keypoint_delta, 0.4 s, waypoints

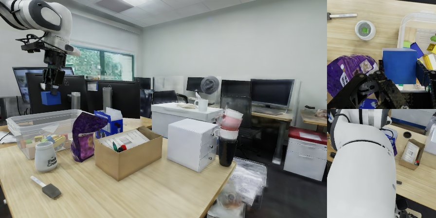R -469 70 662, -11 98 -16, -84 -1 55, 51. Camera 360, 1 19 98, 100 -3 0

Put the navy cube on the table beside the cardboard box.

R642493387463500519531500477
